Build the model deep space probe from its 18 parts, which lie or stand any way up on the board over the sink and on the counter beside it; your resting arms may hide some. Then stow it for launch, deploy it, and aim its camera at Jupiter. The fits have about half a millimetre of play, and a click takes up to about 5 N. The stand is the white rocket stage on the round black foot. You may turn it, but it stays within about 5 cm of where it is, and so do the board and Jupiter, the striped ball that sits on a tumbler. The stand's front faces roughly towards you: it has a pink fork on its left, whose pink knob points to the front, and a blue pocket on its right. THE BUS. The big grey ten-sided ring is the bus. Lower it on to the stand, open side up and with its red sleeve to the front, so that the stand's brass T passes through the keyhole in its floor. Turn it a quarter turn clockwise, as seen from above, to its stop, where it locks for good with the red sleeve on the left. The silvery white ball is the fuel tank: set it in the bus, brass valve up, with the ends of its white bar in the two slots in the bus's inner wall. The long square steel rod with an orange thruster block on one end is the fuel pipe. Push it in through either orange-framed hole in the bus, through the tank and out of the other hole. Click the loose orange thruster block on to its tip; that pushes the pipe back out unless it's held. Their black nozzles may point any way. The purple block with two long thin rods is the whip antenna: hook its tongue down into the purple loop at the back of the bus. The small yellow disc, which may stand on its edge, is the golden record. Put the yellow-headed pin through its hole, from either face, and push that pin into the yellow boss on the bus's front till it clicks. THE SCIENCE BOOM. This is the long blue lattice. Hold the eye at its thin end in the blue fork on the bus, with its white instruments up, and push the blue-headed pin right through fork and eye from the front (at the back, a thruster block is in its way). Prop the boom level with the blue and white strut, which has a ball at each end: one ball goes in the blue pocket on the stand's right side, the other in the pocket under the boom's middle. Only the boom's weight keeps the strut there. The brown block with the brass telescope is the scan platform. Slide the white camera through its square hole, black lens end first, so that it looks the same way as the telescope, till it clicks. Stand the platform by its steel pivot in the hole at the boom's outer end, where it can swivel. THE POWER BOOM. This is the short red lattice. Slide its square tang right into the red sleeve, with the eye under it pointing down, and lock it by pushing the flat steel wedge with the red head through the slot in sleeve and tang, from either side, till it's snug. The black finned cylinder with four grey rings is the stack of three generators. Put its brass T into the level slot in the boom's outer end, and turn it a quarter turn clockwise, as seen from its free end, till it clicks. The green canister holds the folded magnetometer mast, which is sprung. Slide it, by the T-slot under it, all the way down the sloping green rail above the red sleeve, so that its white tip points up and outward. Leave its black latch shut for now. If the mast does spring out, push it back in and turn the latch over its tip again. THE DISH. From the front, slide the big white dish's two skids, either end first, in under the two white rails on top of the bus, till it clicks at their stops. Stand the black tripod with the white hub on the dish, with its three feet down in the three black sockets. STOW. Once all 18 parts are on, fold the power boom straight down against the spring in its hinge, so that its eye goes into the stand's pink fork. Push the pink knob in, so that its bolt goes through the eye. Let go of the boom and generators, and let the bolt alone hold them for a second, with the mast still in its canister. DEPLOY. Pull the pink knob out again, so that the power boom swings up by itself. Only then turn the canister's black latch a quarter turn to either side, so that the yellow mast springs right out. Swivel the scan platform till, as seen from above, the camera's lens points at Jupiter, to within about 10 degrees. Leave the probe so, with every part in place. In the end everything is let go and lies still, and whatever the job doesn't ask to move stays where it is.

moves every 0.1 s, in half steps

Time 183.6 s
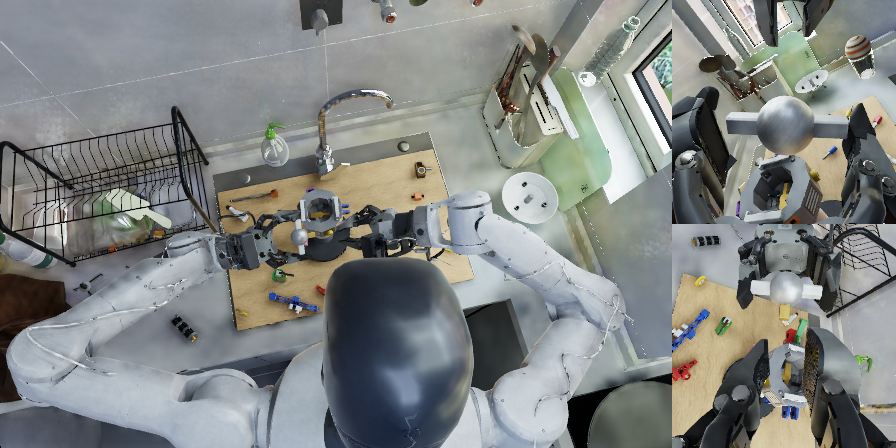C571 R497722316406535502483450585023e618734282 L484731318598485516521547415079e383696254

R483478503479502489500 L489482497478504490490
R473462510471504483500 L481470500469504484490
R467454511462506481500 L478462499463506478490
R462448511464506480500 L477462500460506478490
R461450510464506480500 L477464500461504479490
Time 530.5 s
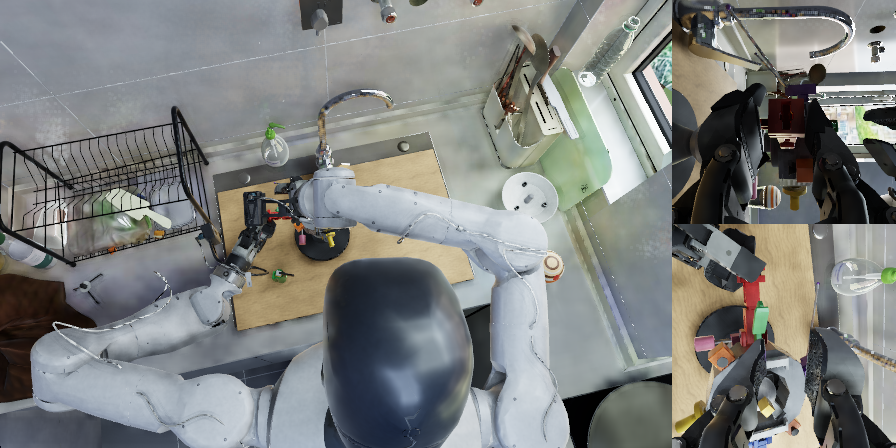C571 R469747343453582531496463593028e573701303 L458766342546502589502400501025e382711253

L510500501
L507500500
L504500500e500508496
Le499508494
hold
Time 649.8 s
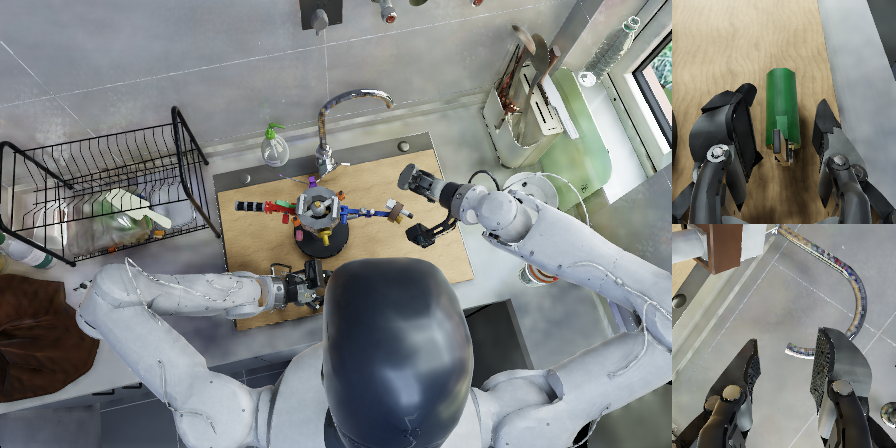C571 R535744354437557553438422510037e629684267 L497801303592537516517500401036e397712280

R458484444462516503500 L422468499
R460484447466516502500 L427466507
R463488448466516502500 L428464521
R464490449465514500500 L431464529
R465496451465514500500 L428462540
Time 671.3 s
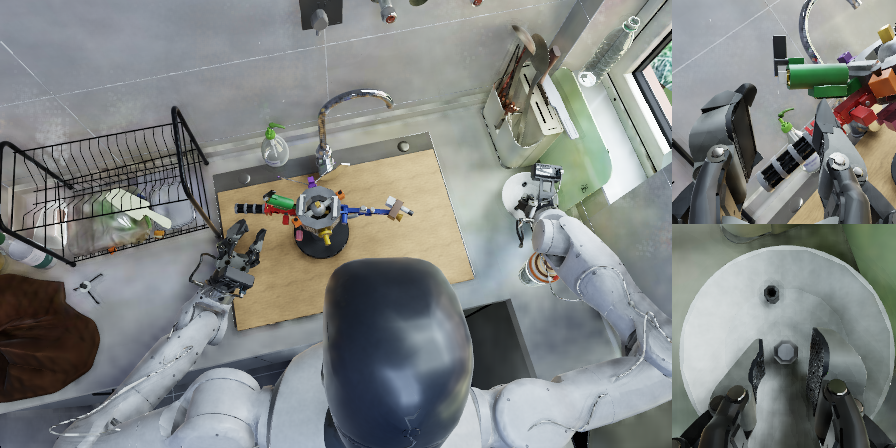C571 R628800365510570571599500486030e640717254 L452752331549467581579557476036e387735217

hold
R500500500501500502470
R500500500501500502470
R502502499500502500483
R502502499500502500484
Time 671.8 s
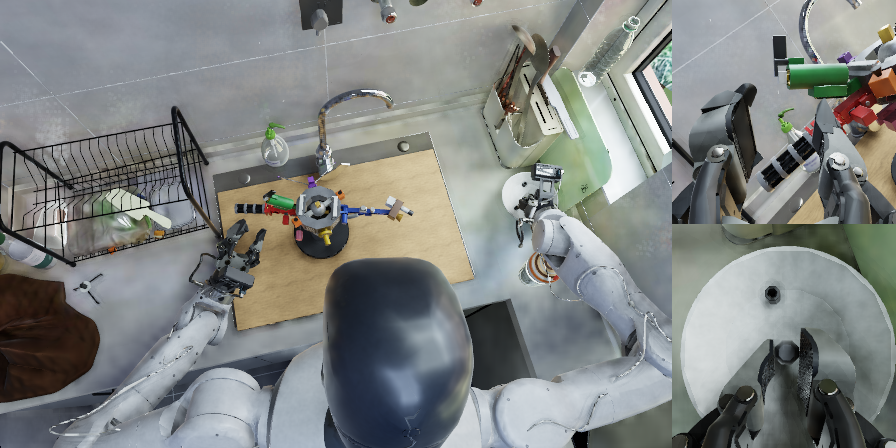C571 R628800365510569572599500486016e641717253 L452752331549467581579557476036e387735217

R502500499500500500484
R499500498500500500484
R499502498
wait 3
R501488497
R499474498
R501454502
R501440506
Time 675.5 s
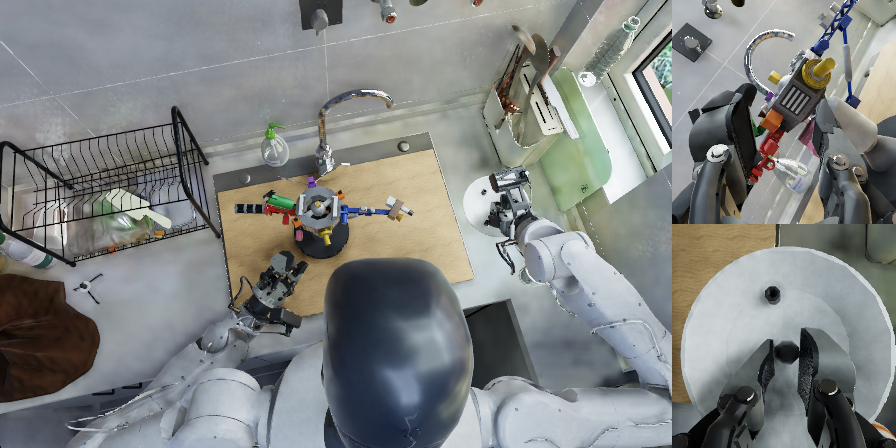C571 R585752341483570569596497527016e644712237 L476761314565471570556581482036e390739215

R389458458502470499490
R389460458502468499490
R392460458501468497490
R391458457501470497490
R391458457502470496490
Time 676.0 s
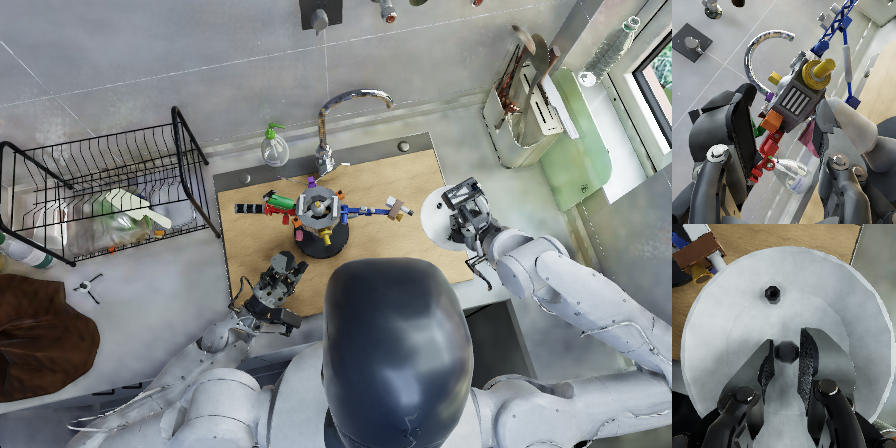C571 R558742330467570563586496551016e642708248 L476761314565471570556581482036e390739215

R389460458502468496490e478482575
R389462458501468497490e472482583
R387468457499470498490
R383482471499476498490
R377494484500482500490
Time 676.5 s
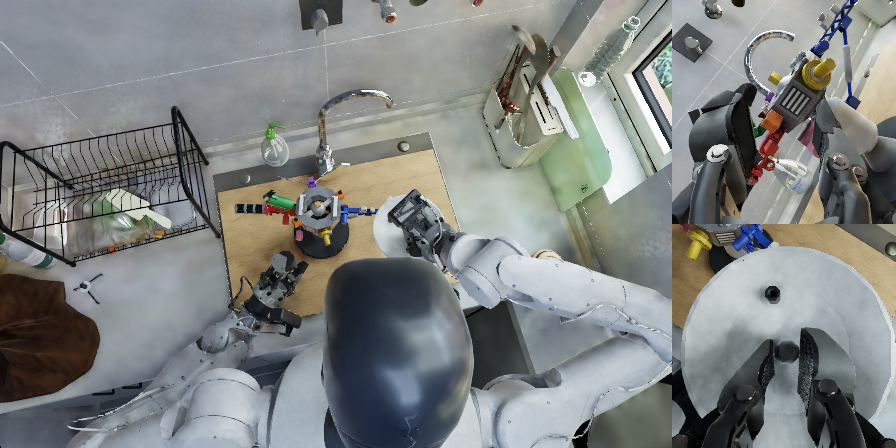C571 R531734322455570555573494568016e633702268 L476761314565471570556581482036e390739215

R378514500498490501490
R379532509497496502490
R383542516496500505490
R383544516496500505490e396522587
R388546517495502503490
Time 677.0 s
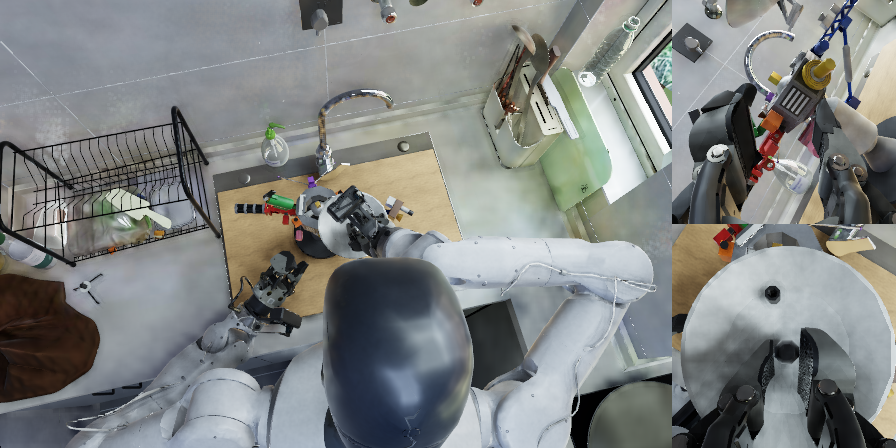C571 R503740327452569554573497568016e611701291 L476761314565471570556581482036e390739215

R387544515495502503490
R406536511497502502490
R424530507497500502490
R459518502
R486510499
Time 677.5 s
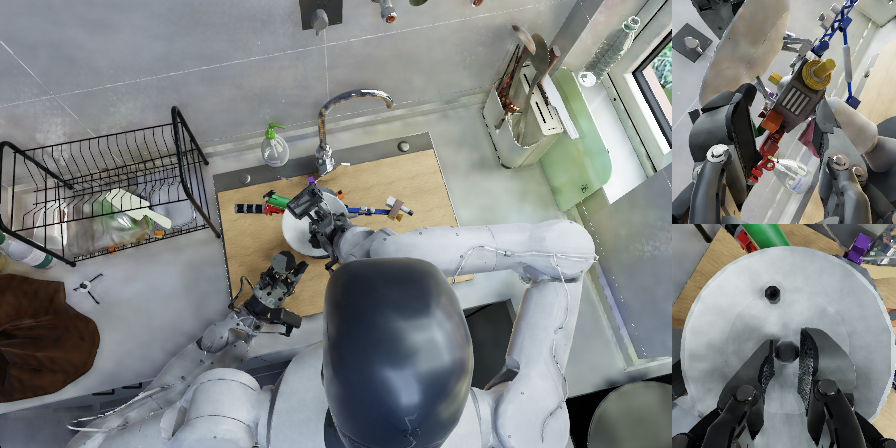C571 R485746330451569553574500567016e594705300 L476761314565471570556581482036e390739215

R497504499
R498504501
R499504498
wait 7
R500500507
R499500514
R501500516
R503500512
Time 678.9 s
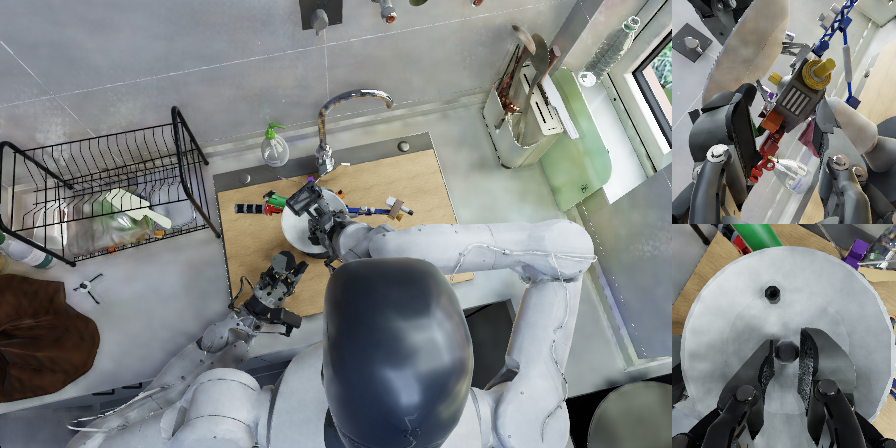C571 R485747332451569553574501567016e593705300 L476761314565471570556581482036e390739215

R502500511
R503500512
R503500512
R503500512
R503500512
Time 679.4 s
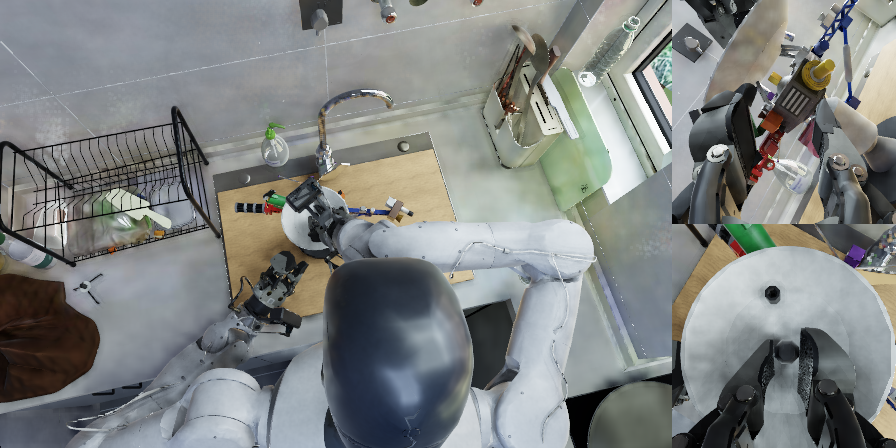C571 R485747334451569553574501567016e593705300 L476761314565471570556581482036e390739215

R504500510
R503500505
R502500503
R502500503
R502500503
R502500503
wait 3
R502500511502502499490
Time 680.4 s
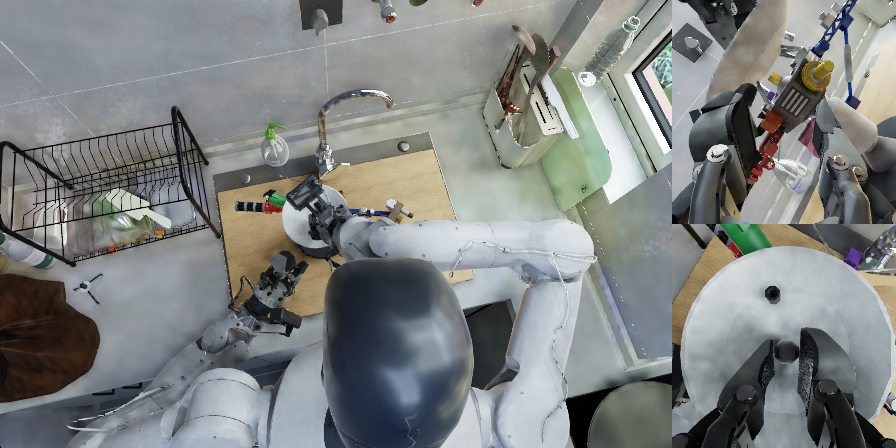C571 R485747335452569554574500567016e593705300 L476761314565471570556581482036e390739215

R503500517
R503500520
R503498520
R503498520
R503498520503502501490
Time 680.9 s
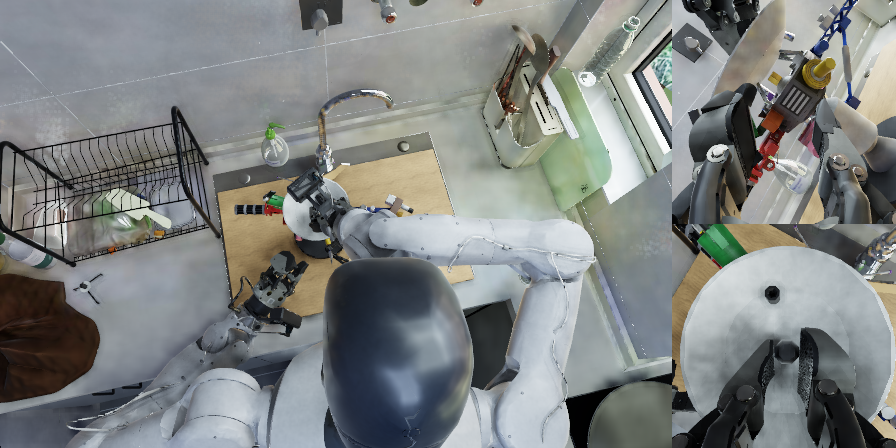C571 R486747339452569554575500567016e593705300 L476761314565471570556581482036e390739215

R503498520
R502498522
R502498518
R502498515500504500490
R503498517
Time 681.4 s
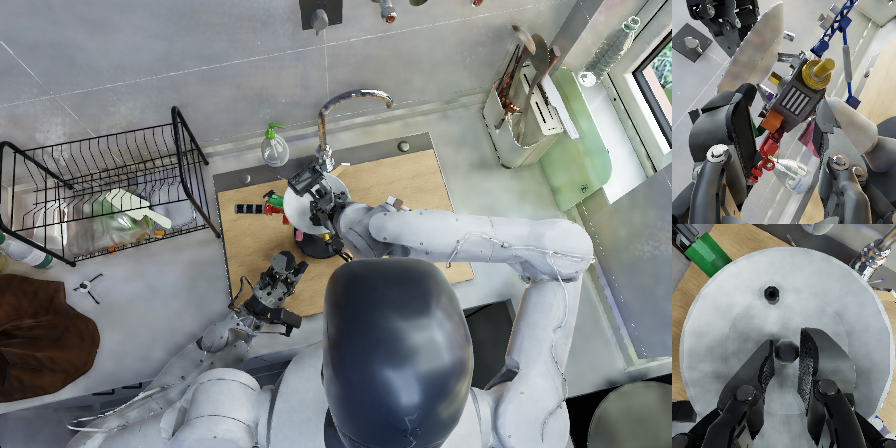C571 R486747343452569555575500566016e593705300 L476761314565471570556581482036e390739215

R502498515
R502498511
R502500508
R501500506
R500498504
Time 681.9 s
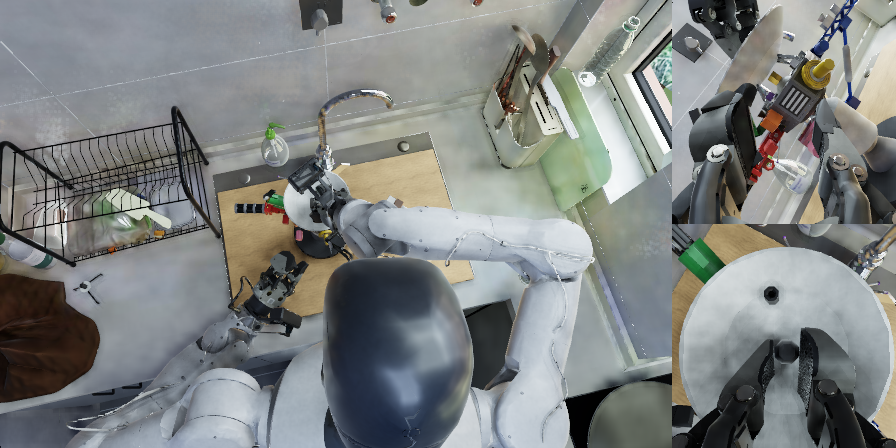C571 R486747344453569555576500566016e593705300 L476761314565471570556581482036e390739215

R502498503
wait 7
R501500506503500501490
R502500508503498501490
R502500503
R502500499502498499490
hold
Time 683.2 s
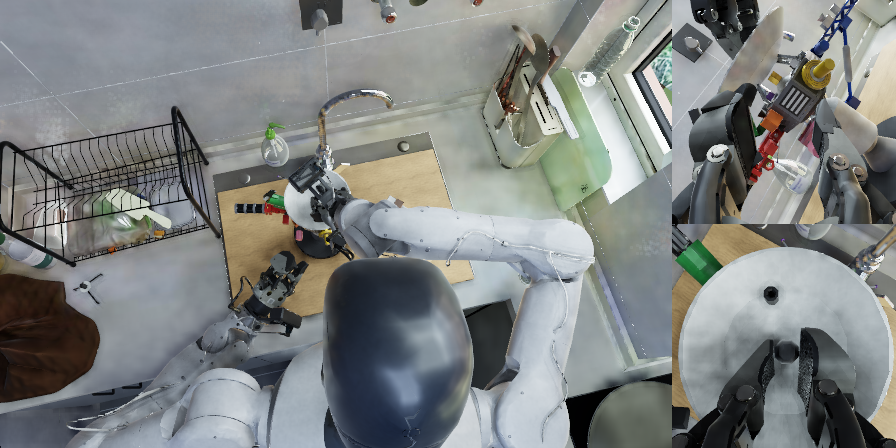C571 R486747345452568556575498566016e593705300 L476761314565471570556581482036e390739215

hold
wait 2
R500500500500500500514
R500500500500500500509
R500500500500500500506
R497502495
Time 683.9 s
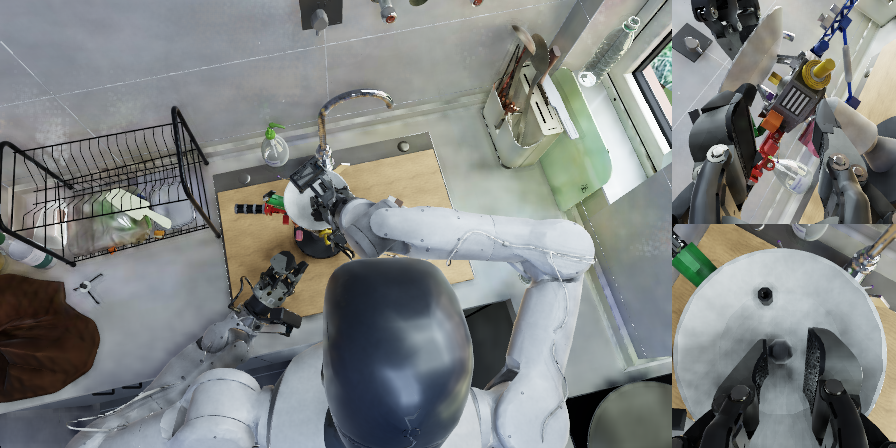C571 R487747345453568556575498566025e594705300 L476761314565471570556581482036e389739215

R497502495
R497502495
R497502495
R497502495
R497502495
R498502497
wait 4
R507486489 L473504498492494498490
R517472478 L444510497482488494490
R525464480 L425518492475486494493
R529464482 L415520489474484492500
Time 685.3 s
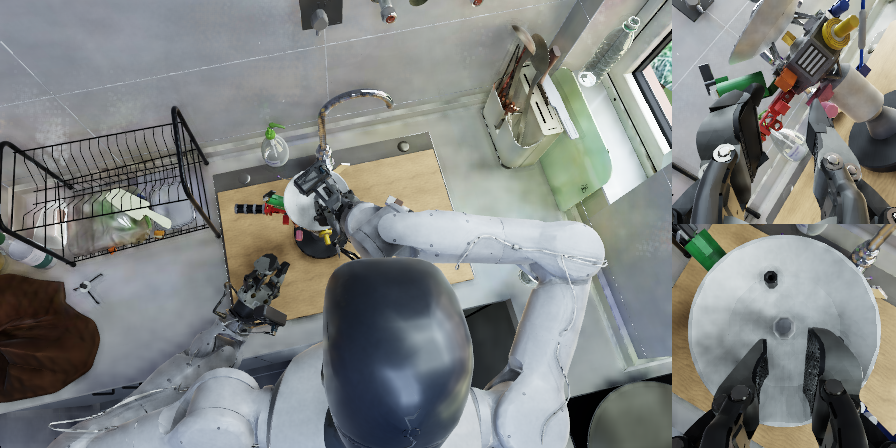C571 R489743341452568555575498567025e597703299 L466762314558476578561576478027e386730214

R536472497 L417522488472486493500
R541478510 L420522488472486493500
R556482522 L417520488472486493500e506450449
R564482528 L413522488472484493500e520462426
R585478542 L395520490471478492500
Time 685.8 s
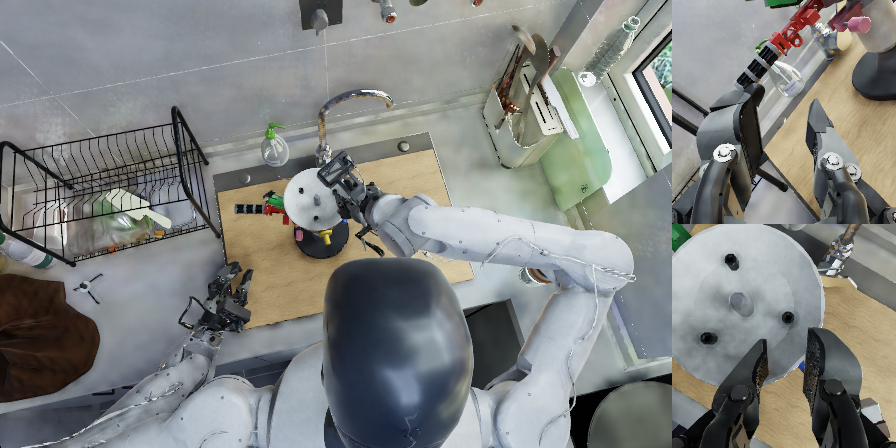C571 R502738344452568555574498567025e608702293 L441769311543496590572563469027e386713205

R599476547 L390520490468478489500
R604476551 L386518490469478491500
R600476551 L386518490469478491500
R579480541 L383522490467476492500
R562484532e527514476 L383520490467476492500
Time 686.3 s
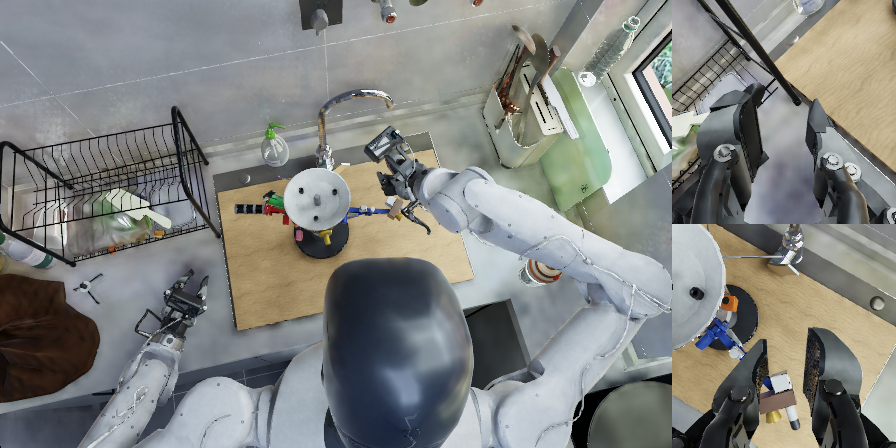C571 R524734355452568555574498567025e621703284 L413775308525521594584544468027e392704192

R533490515e514512489 L383518490467478492500
R514496508 L382518491467478492500
L383518490470478493500
L383518490470478493500
L383520490467478492500
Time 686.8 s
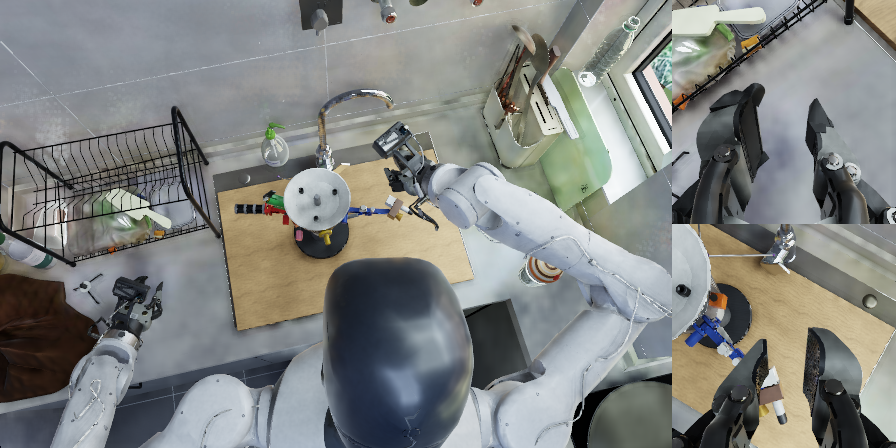C571 R527733356452568556575498566025e622704283 L385780304510548587593526475027e394699191

L385518493467480492500
L385516493469480491500
L385516493469478491500
L384518491467478492500
L387518492467480492500
